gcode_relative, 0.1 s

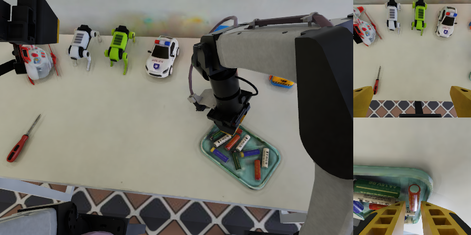R 281 -109 25, -18 -30 -94, 86 -51 0, 18. L 276 274 313, 45 -1 -89, 1 -100 2, 94. Camera 36 -1 545, 44 7 -89, 9 -100 -4

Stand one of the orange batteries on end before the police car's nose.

T1 G91 G1 X0.2 Y0.2 Z-2.1 A0.0 B0.0 C-0.2 S12.4
